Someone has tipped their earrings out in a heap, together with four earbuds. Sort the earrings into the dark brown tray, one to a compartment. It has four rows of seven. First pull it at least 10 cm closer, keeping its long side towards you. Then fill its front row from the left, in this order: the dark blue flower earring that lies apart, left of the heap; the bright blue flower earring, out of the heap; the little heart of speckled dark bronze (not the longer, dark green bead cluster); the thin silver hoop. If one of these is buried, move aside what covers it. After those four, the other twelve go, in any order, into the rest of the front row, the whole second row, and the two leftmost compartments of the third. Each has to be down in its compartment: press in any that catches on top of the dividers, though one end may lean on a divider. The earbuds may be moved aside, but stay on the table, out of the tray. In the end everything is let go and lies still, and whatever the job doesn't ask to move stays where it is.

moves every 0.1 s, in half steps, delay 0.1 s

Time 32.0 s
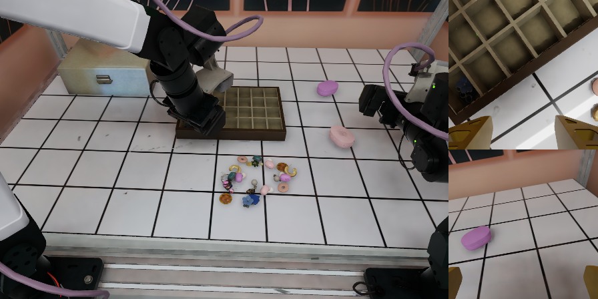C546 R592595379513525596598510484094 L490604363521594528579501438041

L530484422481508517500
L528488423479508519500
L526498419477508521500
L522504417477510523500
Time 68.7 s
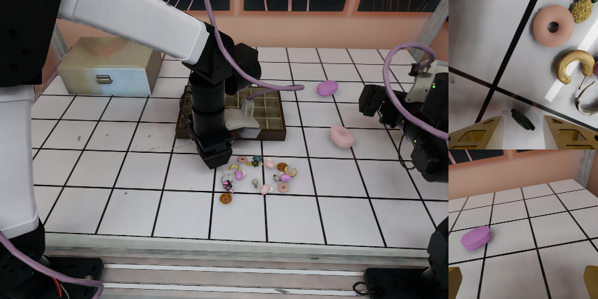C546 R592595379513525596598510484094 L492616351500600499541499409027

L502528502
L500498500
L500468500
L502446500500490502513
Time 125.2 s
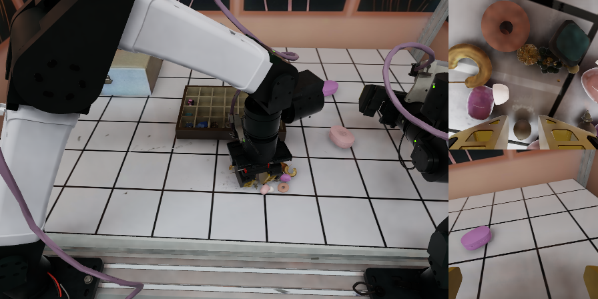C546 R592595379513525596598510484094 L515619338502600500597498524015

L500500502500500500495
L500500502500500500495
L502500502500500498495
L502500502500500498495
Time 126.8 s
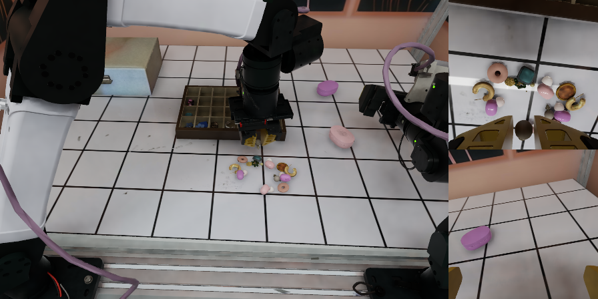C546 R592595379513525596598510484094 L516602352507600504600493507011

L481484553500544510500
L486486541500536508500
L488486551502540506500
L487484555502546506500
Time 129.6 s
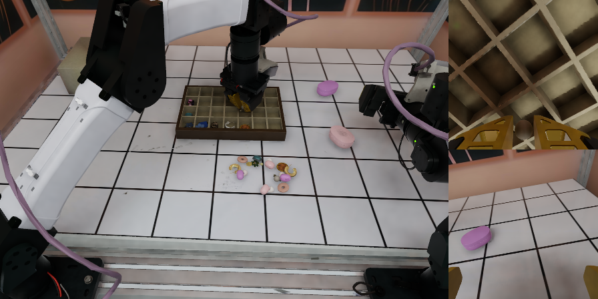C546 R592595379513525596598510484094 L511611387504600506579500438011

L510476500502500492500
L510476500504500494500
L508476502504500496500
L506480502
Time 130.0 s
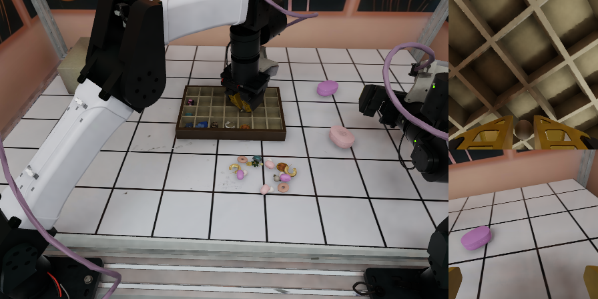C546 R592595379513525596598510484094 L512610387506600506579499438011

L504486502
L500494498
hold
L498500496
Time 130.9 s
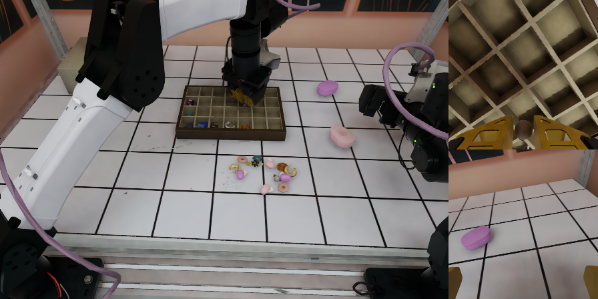C546 R592595379513525596598510484094 L513607388508599508579498438011

L496504496
L496504496
L498510492
L497516486
L498522490
L504522498
L512516505504500498514
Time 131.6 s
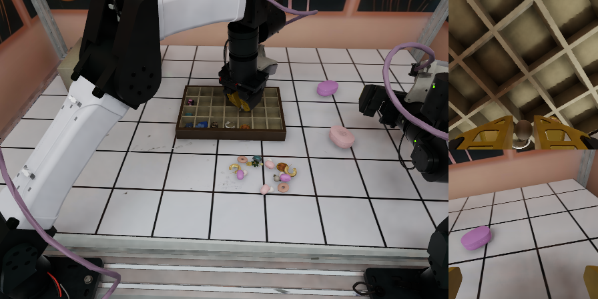C546 R592595379513525596598510484094 L510609386506600505579499438011

L512510505504500496508
L510508506
L510508504
L510476502
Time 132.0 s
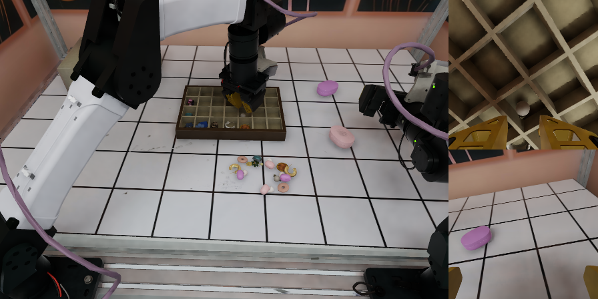C546 R592595379513525596598510484094 L511610386506600506579499438019

L508446502
L507430488502516498520
L500436464498532504520
L484480427489544515511
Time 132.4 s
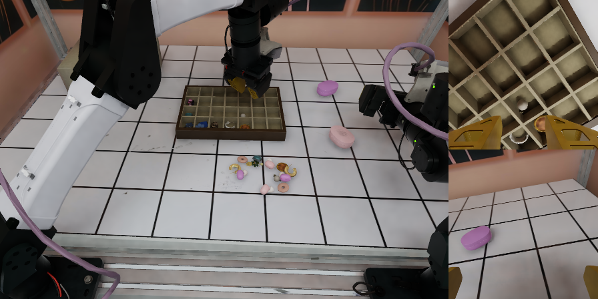C546 R592595379513525596598510484094 L513600389511599511578498437033

L483496405487552517500
L483502397489556515500
L491500406494558508500
L498502416498558504500
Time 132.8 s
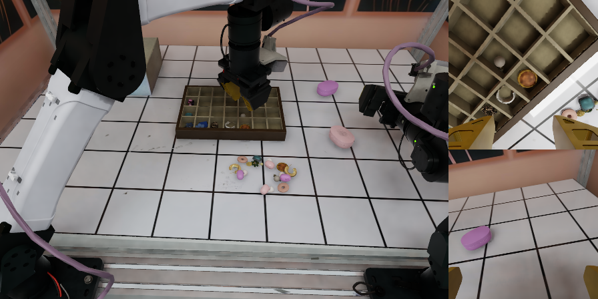C546 R592595379513525596598510484094 L509598372503600502559500419038

L502506426500558502500
L505510430500556502500
L505514436500550502500
L506514452500542502500
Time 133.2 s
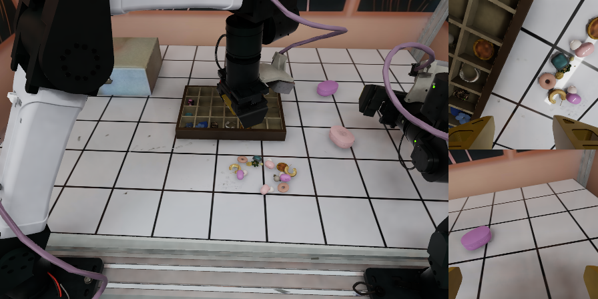C546 R592595379513525596598510484094 L507598361501600500539500408038

L507526470500536500500
L505534486500532500500
L504540492500528502500
L506536492500526502500
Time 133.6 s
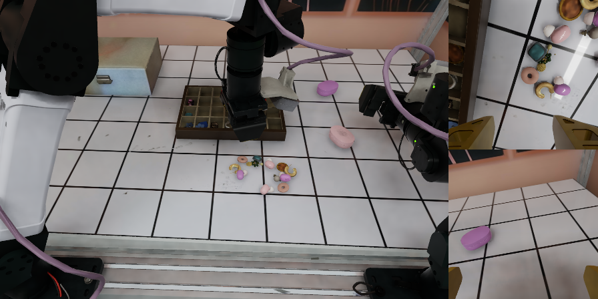C546 R592595379513525596598510484094 L507600355500600499524499403038

L508532494500522500500
L506530494500520502500
L504530496500514502500
L504530498500510502500
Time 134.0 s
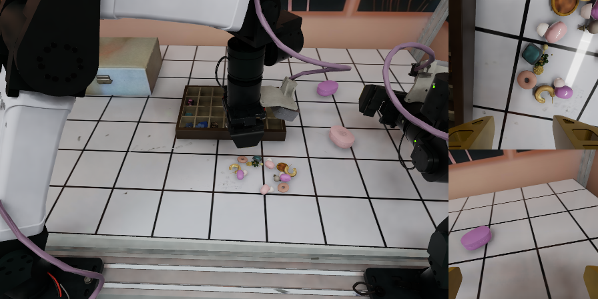C546 R592595379513525596598510484094 L508603355500600500516500401038

L502534496500508502500
L502530498500508502500
L502524498498506502500
L504518498500506502500
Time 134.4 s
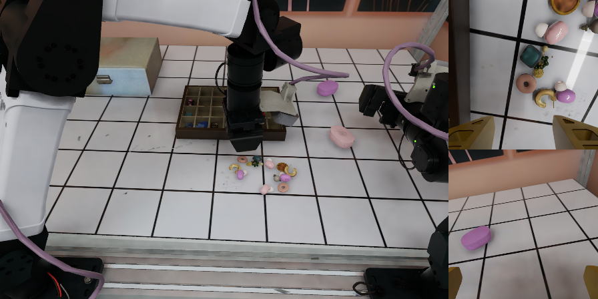C546 R592595379513525596598510484094 L507605355500600500514500401038

L502518498498506502500
L502518498498506502500
L502518496498506502500
L502518496
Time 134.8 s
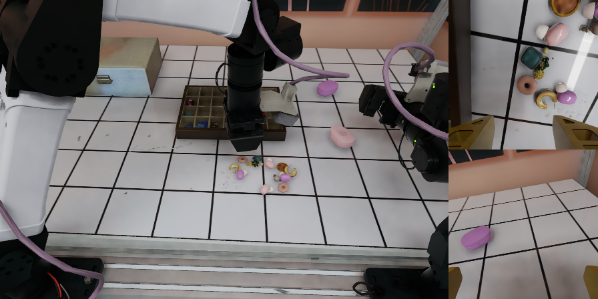C546 R592595379513525596598510484094 L508605355501600500513500401038

L500516496
L500514496
L498514498
L498514498
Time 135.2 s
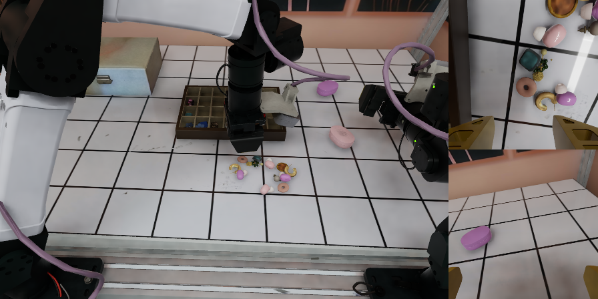C546 R592595379513525596598510484094 L508606355501600500512500401038

L498512498
L498510498
L498506498
hold
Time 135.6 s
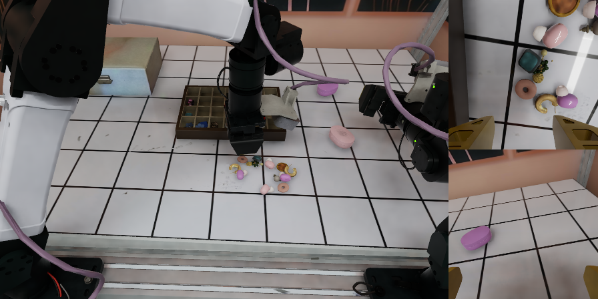C546 R592595379513525596598510484094 L508607355500600499511499401038

hold
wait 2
L502520498500502500495
L504540498500506500495
L504550498500506500495
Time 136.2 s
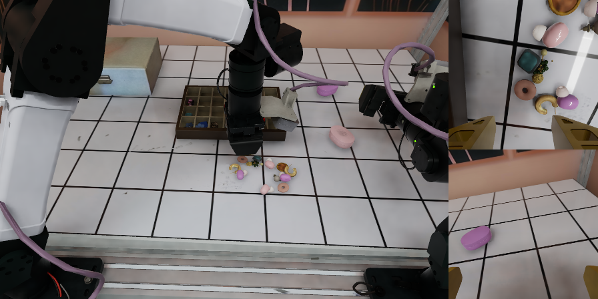C546 R592595379513525596598510484094 L508609354499600499511499401036

L506548502502506500495
L508526506
L510510508
L508500506
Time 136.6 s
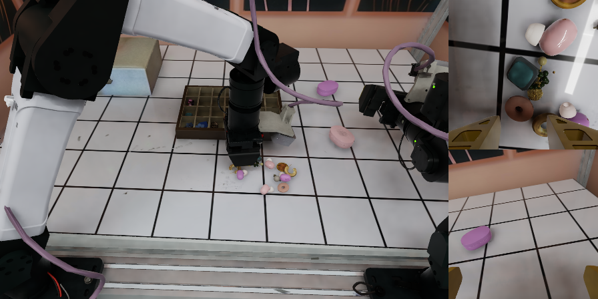C546 R592595379513525596598510484094 L508616354498600499509499400030

L504498504
L502510504
L500520502
L500524502
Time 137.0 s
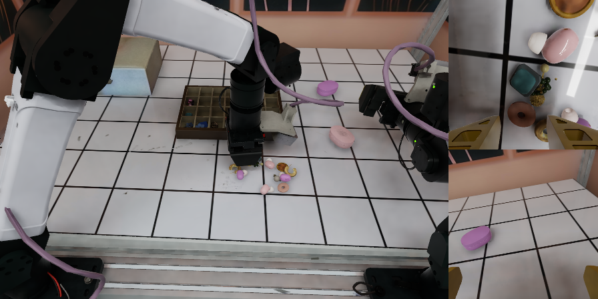C546 R592595379513525596598510484094 L509616354499600499509499400030

L500522502
L500514504
L500506504
L500504502500500500495
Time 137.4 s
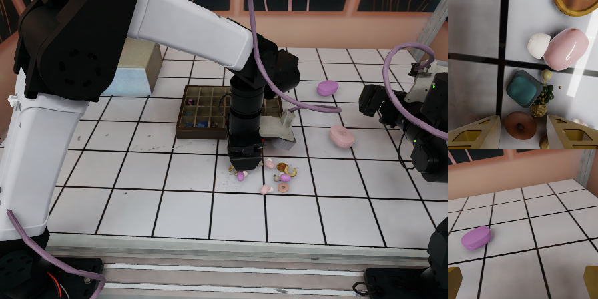C546 R592595379513525596598510484094 L508619354499600499509499400030

L498504502500500500495
L498504502500500500495
L498504504502500500495
L498504504502500502495
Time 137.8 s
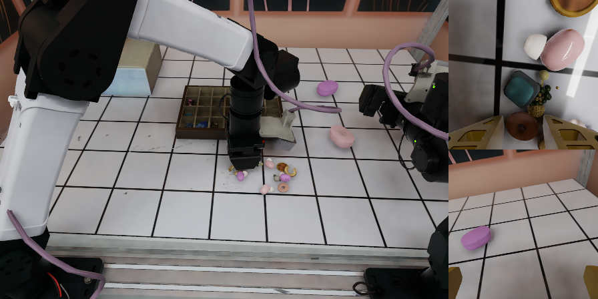C546 R592595379513525596598510484094 L508619353499600498508498400024

L498504504502498502495
L496504504502498502495
L496504504502498502495
L496486504502498502495
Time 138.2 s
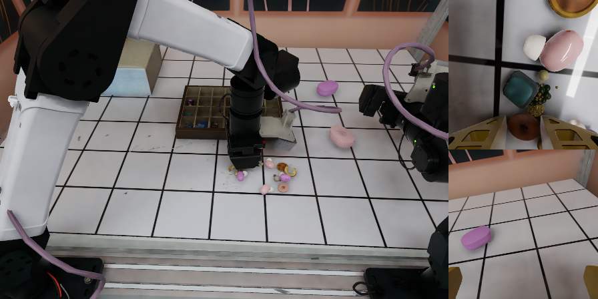C546 R592595379513525596598510484094 L509619353499600498508498400021

L496468504502498502509
L498428504
L498390504
L498396504
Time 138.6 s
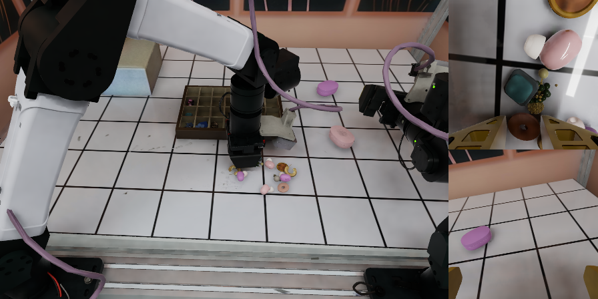C546 R592595379513525596598510484094 L509617354499600499508499400021

L492420498
L482444491
L484450493
L490450496
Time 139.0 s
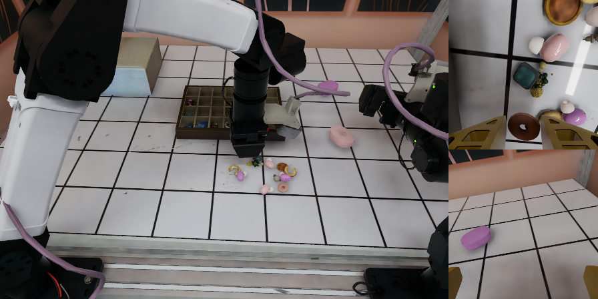C546 R592595379513525596598510484094 L510612354499600498508498400021

L492450498
L496452500
L498462502
L498480500
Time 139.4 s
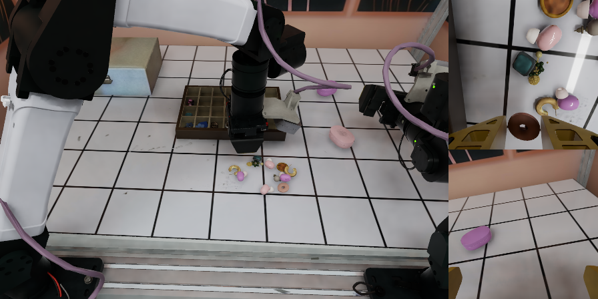C546 R592595379513525596598510484094 L509607354499600499508499400021

L496498498
L498508498
L500508500
L500508500
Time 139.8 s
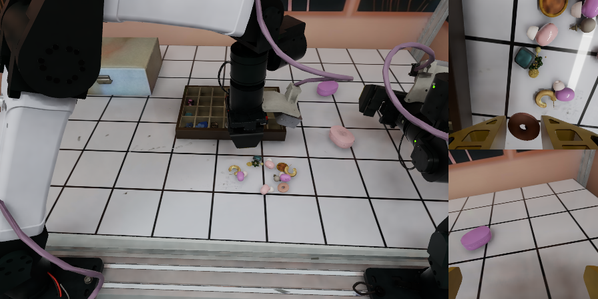C546 R592595379513525596598510484094 L508604354499600500508500400021

L500508500
L500508500
L500508500
L500508500
L500508500
L500508500
L511506527500484498500
L523506555500468496500
L536504576500456494500
L532508585498448494500
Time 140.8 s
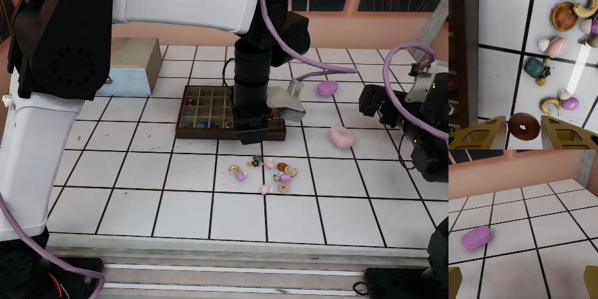C546 R592595379513525596598510484094 L512604358502600501516501401021

L524510573496448498500
L519510557494452498500
L512510539494462500500
L505520528492466502500
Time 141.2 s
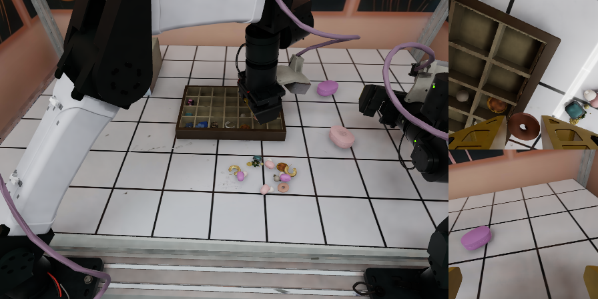C546 R592595379513525596598510484094 L518604371506600505539502408021

L499528520492470502500
L497534518494472502500
L497534514494476502500
L501528516496478500500
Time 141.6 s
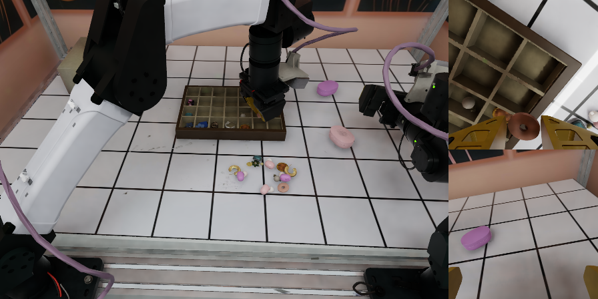C546 R592595379513525596598510484094 L520606375506600505551501414021

L503522516498484500500
L499524512498488500500
L496526510498492500500
L496532508
